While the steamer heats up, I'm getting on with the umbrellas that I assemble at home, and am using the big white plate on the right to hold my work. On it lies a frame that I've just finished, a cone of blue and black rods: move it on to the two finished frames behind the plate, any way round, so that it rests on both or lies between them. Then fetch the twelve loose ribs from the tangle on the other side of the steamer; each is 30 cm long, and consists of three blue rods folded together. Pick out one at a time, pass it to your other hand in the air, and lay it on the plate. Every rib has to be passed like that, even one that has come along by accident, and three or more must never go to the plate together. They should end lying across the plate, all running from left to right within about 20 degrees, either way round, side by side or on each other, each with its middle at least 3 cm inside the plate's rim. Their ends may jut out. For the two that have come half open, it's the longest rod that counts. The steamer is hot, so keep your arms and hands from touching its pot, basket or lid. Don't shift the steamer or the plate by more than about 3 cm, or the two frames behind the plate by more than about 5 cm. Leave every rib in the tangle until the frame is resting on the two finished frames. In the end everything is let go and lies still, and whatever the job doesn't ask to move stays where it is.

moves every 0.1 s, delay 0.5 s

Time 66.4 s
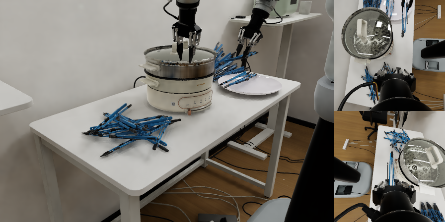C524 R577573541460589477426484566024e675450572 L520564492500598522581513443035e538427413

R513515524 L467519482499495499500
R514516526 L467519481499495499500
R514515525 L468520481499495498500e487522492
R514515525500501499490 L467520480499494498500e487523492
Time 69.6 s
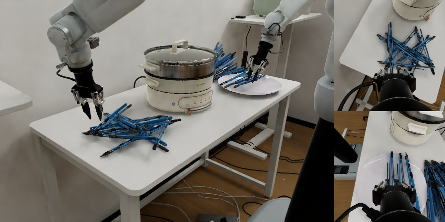C524 R606613595464589474427490568024e678478578 L450603463507598520595499470035e516483418

R498499501 L499501492
L498501495
L499500497
L500500498
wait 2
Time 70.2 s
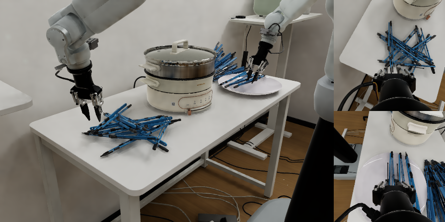C524 R605613595463589474427490568024e678478578 L450603461507598520596499470035e516483417

hold
hold
R500497499500500500522 L500503500
R500495499500500500522 L500506501
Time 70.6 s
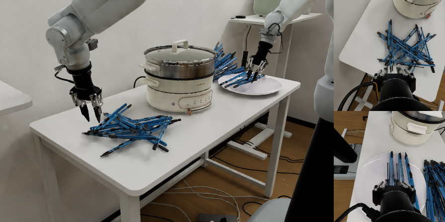C524 R605613595463589474427490568024e678478578 L450604460507598519596499471035e516484417

R501494498500500500519 L501508502
R502494499500500499506 L502508504
R502494498 L503508507
R501494499 L504508508
R502494498 L504508510
R503495499 L504508511
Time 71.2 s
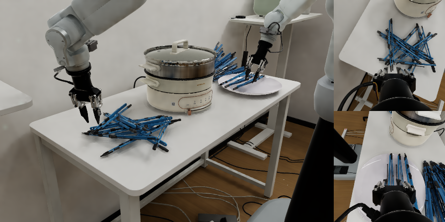C524 R604611595463589474427490568043e678477578 L449605459507598519596499472035e516485417

R503494498 L504509510
R503494498 L504509510
R502494499 L504508510
R502495499 L505508511
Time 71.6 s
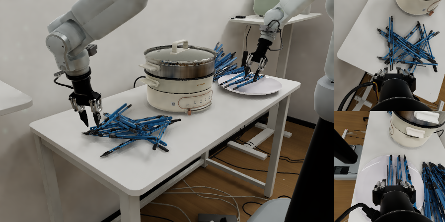C524 R604609595463589474427490568044e680476577 L449608458507598519596499472035e516487417

R503497499 L504505510
R503499499 L504503509
R503501500 L503501509
R503501500 L504501509
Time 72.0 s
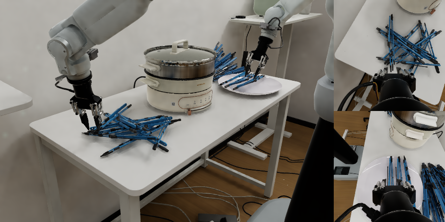C524 R604606594463589474427490568044e681474577 L449611459507598519596499472035e516489418

R503501500 L504501509
R502501500 L503500506
L502500503
L501500502
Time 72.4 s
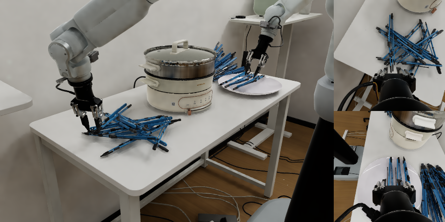C524 R604605594463589474427490568044e682474577 L449612459506598519596499472035e517490419

hold
hold
hold
hold
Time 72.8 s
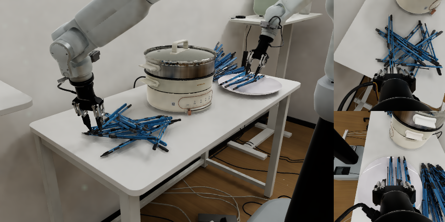C524 R604606594464589474427490568044e682474577 L450612461507598519596499471035e517491420

R500500500500500500511 L500500500500499499464
R500500499500500500511 L500500500500499499464
R500500500500500500509 L500501499499500500475
L501501499499500500477
L501501499499500500477
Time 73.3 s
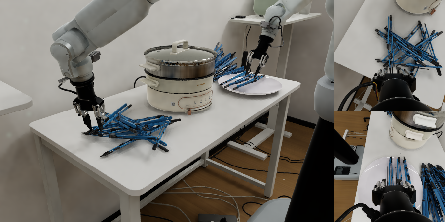C524 R604606594464589474427490568044e682474577 L450612461507598519596499471035e517491420

L500501499500500500477
L500500499
R498497497 L500491499
R497495494 L500482499
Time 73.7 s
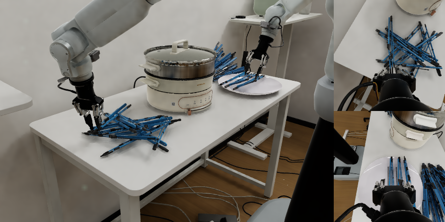C524 R605606594464589474427491568055e682474577 L450612462507598519596499471023e517491420

R495492491 L499471495
R494491490501500500500 L499466487
R493489487 L502465482501500500490
R492487485 L505467481501501500490
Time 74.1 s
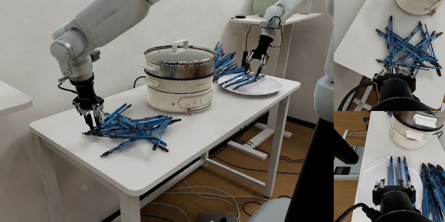C524 R604606594464589474427490568055e682473577 L451612462508598519596498471023e517489419

R491486485501500500500 L507471476502502501490
R491486485 L509473474502502501490e505473458
R491486484 L511474472502502500490e507477456
R492487485501499500500 L511473477503501500490
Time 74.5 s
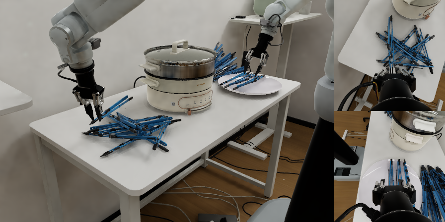C524 R602602590464590475427490568055e683471577 L452600460508598519595498470023e517478414

R491487485e509497498 L512474477503502501490
R491486485501500500500e509498498 L514475475503502501490
R490485485 L521477479503503501490
R490485484501499501500 L525478485503503501490
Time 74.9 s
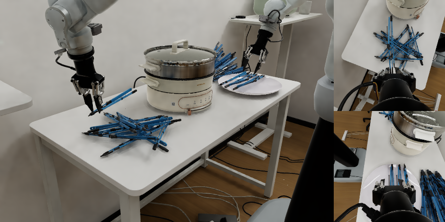C524 R599597584464590476427490568055e685468576 L455589450507598519594500466023e519467402

R489485485 L531482492503503500490
R490485485 L534486496503503500490e519495459
R490486485501500500500 L537490501503503500490e518500460
R489486484 L538492507504503500490
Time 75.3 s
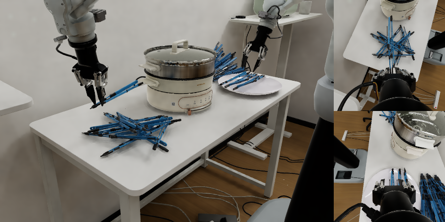C524 R597593579465591477427489568055e688466575 L461579441506598520592502462023e523459388

R489485483 L538494511503503501490
R489485484501499501500e503498499 L538497511503503500490
R490485484e503498499 L538499514503503500490
R490486484501500501500 L536500514503503500490
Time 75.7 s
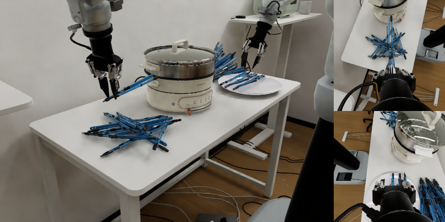C524 R594588574465591478428488568055e688464575 L473574438506597521590504457023e530455374

R490486485 L537501516503503500490
R490485484501499500500 L536503516502502500490e506512484
R490485484 L537503517502503500490e504512487
R490486484502499500500 L536502520503503500490
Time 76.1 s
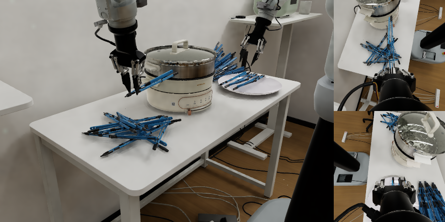C524 R591583569465591479427488567055e689462574 L485572441506597523588506454023e535454366

R490486484 L535501520503503500490
R490485483 L535502520503502500490
R490486484e497497500 L535501521503502500490
R490486484501499500500 L535501521502503499490
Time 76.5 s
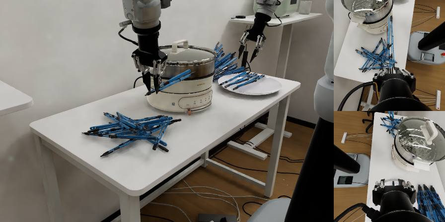C524 R587577563465592480428487568055e689460574 L501573447506597524586508450023e537456361

R490486483 L534501521502503499490
R490486483502499500500 L532500521501503501490e493498510
R490486484 L532499522501503501490
R491486483 L532497524501504500490
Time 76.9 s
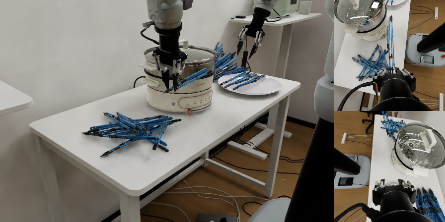C524 R584572557465592482428486568055e687458573 L513574455505596526584510447023e537457361

R491486484 L530496525501504500490
R491486484501499500500e487483495 L528496526501504501490
R490486484e485480494 L525495528502504501490
R492487485503499500500 L524493529502503500490
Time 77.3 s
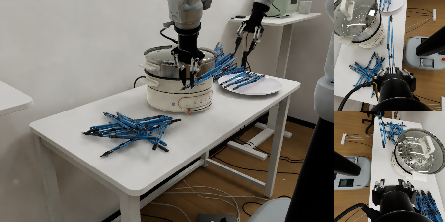C524 R581568552466592483428485567055e685456573 L524574462505596528583512445023e535457363

R492487485 L519490530501503500490e493482536
R492486483 L516489532501504501490e495478539
R491486485e483477490 L510487533501503502490
R491487484501499500500e481472487 L509486534501503501490
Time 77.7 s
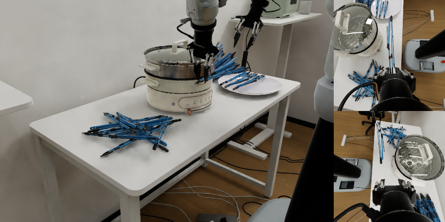C524 R577562546465592484428485567055e682452572 L536573473505595529579514441023e531452374

R493487486503498499500 L507485535502503501490
R493488485503498499500 L507485535502502501490e503482534
R491488484 L507483532501502501490e507479534
R491489484e481475484 L506481530501502501490
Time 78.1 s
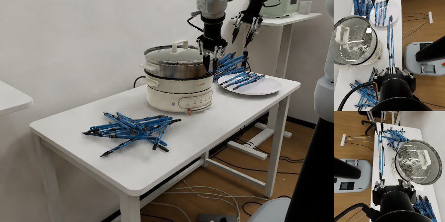C524 R574557540465592484428484568055e677446570 L543569485506595530577515438023e528446387

R494493490e483472481 L503486520
R494497491503499499500 L503486513
R491499488 L505484509e513480510
R489498484 L505482511501501501490e516476511
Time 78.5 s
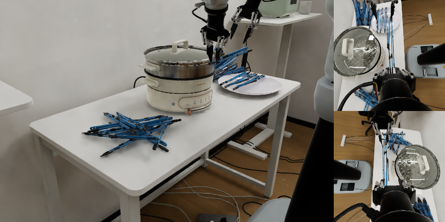C524 R571552535466593487427483566055e672438566 L546563498506595531574516435023e528442399

R491499487e479482483 L501486508
R492499490e480479480 L501489506
R495500496 L502490506
R495500496 L502491505e512485507
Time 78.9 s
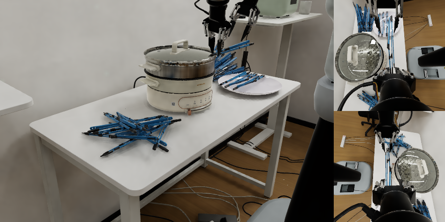C524 R568550530466593487427482566055e666431561 L549558504507595531574516435023e530437405

R495500495e488488487 L502491505e514482508
R495499494e486486484 L500492504
R496500496 L500492505
R497500497 L501494504
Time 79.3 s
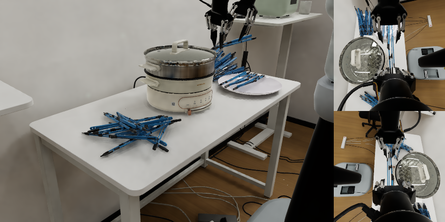C524 R565550526466593487427482566055e660427556 L549554506506595531573517434023e534431408

R499500498 L500496503e505494502
L500498501e504495502
hold
L500499502
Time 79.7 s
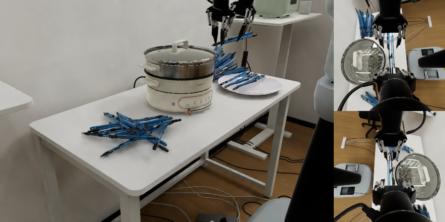C524 R563549524466593487427482566055e656424553 L550551507506595531573517434023e537427410

L500498502
hold
hold
hold
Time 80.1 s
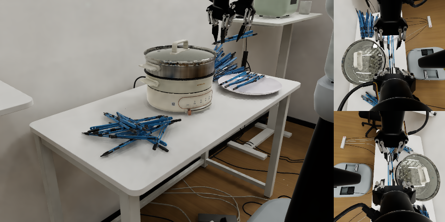C524 R562549524466593487427482566055e655423552 L550550508506595531573517434023e539426411

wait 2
R499503500500500500460
R498506499500500500460
R498505499500500500460
R499502500500500500473e494495493
R499501500500500500474e495494492
R499500501500500500474
R499500501500500500474
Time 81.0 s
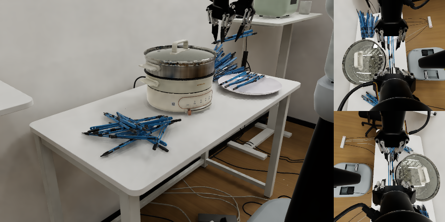C524 R562550524466593488427482566028e654423551 L550550508506595532573517434023e539426410

hold
hold
hold
R499504500 L501504500501500500514
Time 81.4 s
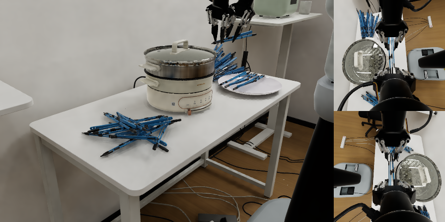C524 R562551523466593488427482566027e653422550 L550550508506595531574517434023e539426411

R499508500 L501508500500500500514
R506518505 L493508489499496499512
R512525513 L480507478497491500500
R519529518499501498490 L472507473497487500500e504496483
R520528518 L471509474498486500500e505496486
R520525521498501498490 L471514474497486501500
R521524522 L473517475497486500500
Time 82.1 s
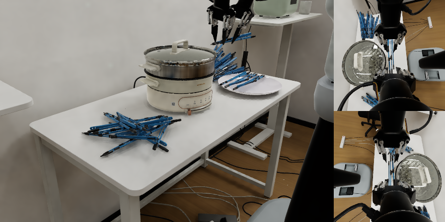C524 R561553524465593488427481565027e652424551 L550551508506595532574518435035e539426410

R520522525 L474520476497487500500
R520522525499501499490 L475523476497487499500e497503501
R520521525e515517516 L475524477497486499500e498502505
R520521525498501498490e516518516 L473524476496487501500
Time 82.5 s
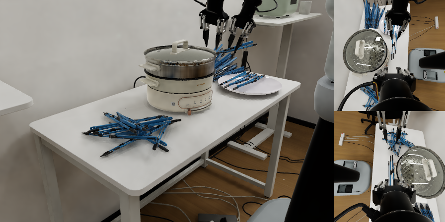C524 R568564531467594487426483565027e652428555 L541555499500595530584516448035e539425406

R520521524497501498490 L475523477496487500500
R520521526 L475523476496486500500
R521522526 L474523476496485500500e495506508
R521522525 L475524476496485499500e496505511
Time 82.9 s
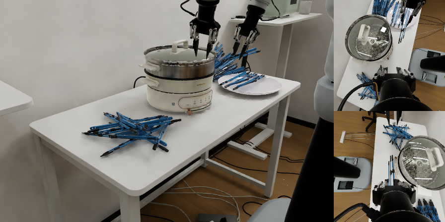C524 R575572541468594487426484565027e656433560 L532562492496596528592514463035e538427405

R521521525498502498490 L474524476495486500500
R521521525498502498490 L474523476496486501500
R520521526e513518511 L475523476496486501500
R521522525499501499490e514519511 L476524475496486500500e493510509
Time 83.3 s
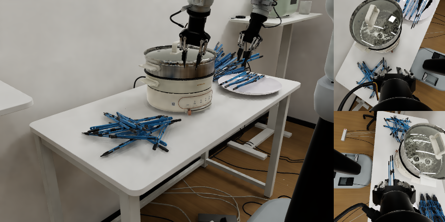C524 R582580551469594485426486565027e660439565 L523570485492597523597513480035e536429407

R520521524 L476524474496485499500e493510510
R521522525499501498490 L475523474495486500500
R521522525 L475522476495486500500
R521522525499501498490 L475523476495486500500
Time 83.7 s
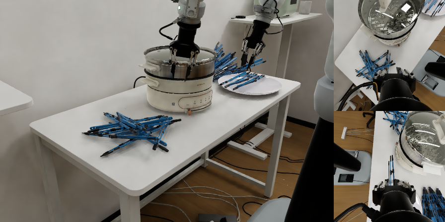C524 R588587559470594484426488566027e663444568 L515577479488598518599513495035e534432410

R521523524e509520508 L475523475496486500500
R520522522499501499490e509521508 L477522475496486500500
R513515513 L485516480497490500500e496508507
R510514510 L488513483497493500500e498505509
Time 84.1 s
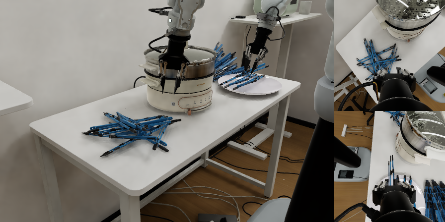C524 R596596570471594483426489566027e666451572 L505586471486598511598512517035e530437413

R508515508 L489512484497494500500
R509516508 L488511485497494500500
R507513506 L490509486497494500500
R505510505 L492508487498495500500
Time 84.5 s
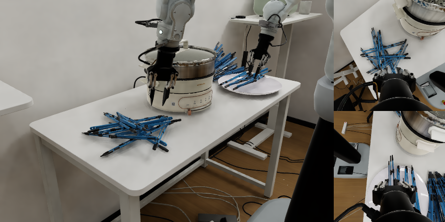C524 R603604578472594482426491567027e668457574 L497593465484599506594513533035e527442415

R504507504 L494507488498496500500
R504506503 L495507488498496500500e500502508
R504506503 L494507488498497500500e500501509
R503507503 L494506489497498500500
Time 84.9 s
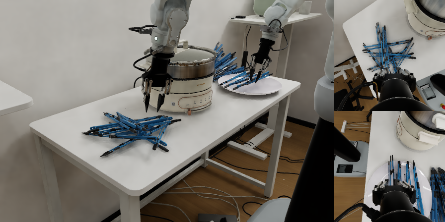C524 R605608581472594482426491567027e668461575 L494596462484599503591514538035e526444417

R503507504 L495505490498497500500
R502504502 L497504491
L499503492
L499503492
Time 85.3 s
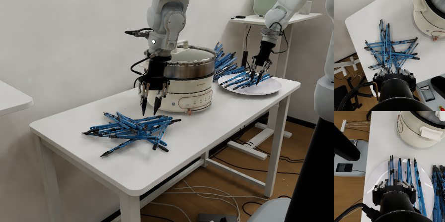C524 R607612582472594482426491567027e667463575 L492598460483599501589514543035e526445419

L499502492
L499502492
L499502492
L499502494
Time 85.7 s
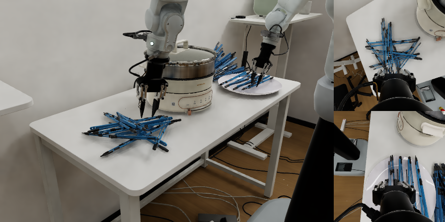C524 R608613583472594482426491567027e667465576 L491599459483599501588515545035e526445420

L499501496
L500501497
hold
hold
hold
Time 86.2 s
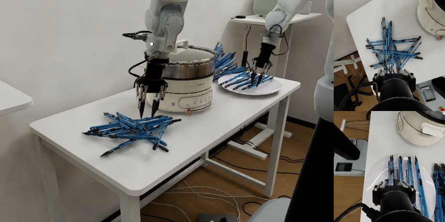C524 R607613583472594482426491567027e667465576 L490599458483599500588515545035e526446420

hold
R500494499499500500518 L499507500
R500489498499500500518 L498513500499500500500
R499488498500500500516 L497514501
R499491498500500500506 L497511503
R500493498 L498508504
R501494499 L498507504
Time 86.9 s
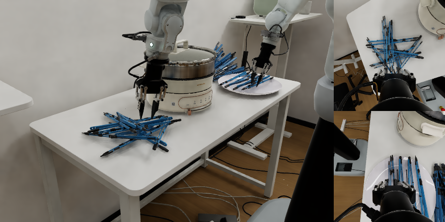C524 R607613583472594482426492567027e667464576 L490600457483599499588515545035e525446420

R501494498 L498506504499502500500
R500494498 L498506504
R500494498 L498506505
R501497499 L499503504
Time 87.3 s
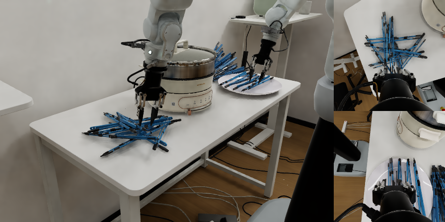C524 R607609582472594481426492567043e669461575 L490605456484599498588515546035e524450422

L500500505
R502501500 L500499506
L500499506
L500499506
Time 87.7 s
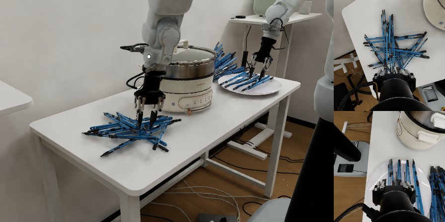C524 R607606582472594481426492567043e670460575 L489608456484599497588515545035e523452423

L500499505
L500499503
L500499502
hold
hold
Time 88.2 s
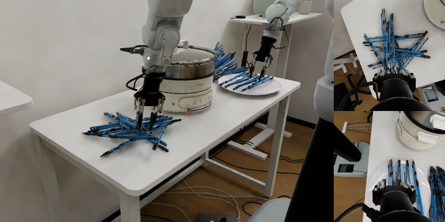C524 R607606582472594481426492567043e670459575 L489608456484599497588515544035e523453423

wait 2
R500500500500500499512 L500500501500500500464
R500500500500500499512 L500500500500500500464
R499499500500500500509 L500500500500500500475
L500500499500500500477
L500500499500500500477
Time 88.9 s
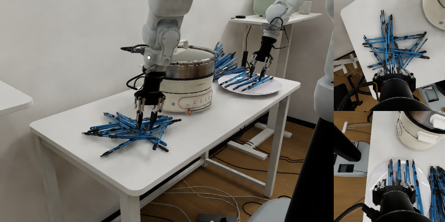C524 R607606582472594481426492567043e670459575 L489608457484599497588516544035e523453424

L500500500500500500477
hold
R496493495 L500485498
R493486491501500501500 L501471497
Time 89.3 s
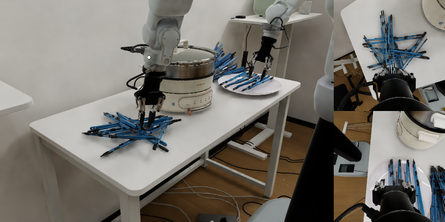C524 R607606582473594481426492567055e670459575 L489608457484599497589516544023e523452424

R494488492 L500475499
R491483489 L506472488501503500490
R489477484 L512463477501507500490
R484469479 L517458468502509499490
R483468479501499501500 L521462465503511499490
R482468479e512484493 L524465463504511499490e525474434
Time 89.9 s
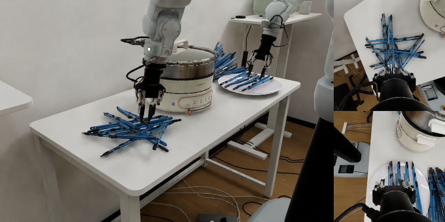C524 R605602579472594482426491567055e671456574 L489600458483599498589516543023e526445420

R482468479501499502500e512486494 L526465465504512499490e530478431
R481468479 L529463474504513499490
R483468479 L531460482504515499490
R483468479501499501500 L532460496504516499490e534533391
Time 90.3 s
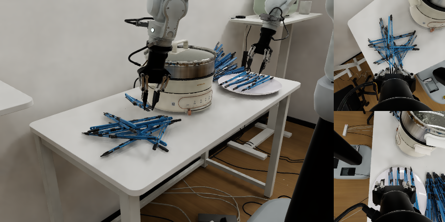C524 R601593573472594482427491568055e673450571 L494585447483599502594516530023e534433407

R483468479 L533461511506515499490
R484469479501499502500e508488493 L532462530508516500490
R484469480e508490494 L531465536507517500490
R485472481 L527475533505515500490e511470520
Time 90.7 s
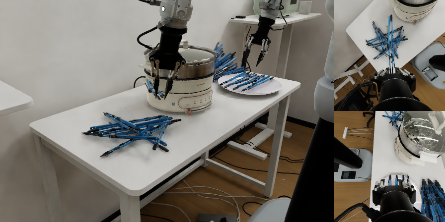C524 R595581565471594483427490568055e676444569 L505570434485599508599515509023e546428381

R487475484501499501500 L519481531503512501490e507465531
R489479486 L518488525500510500490
R489479485 L519490529501511500490
R489479486501499501500 L517491532502511500490e496485525
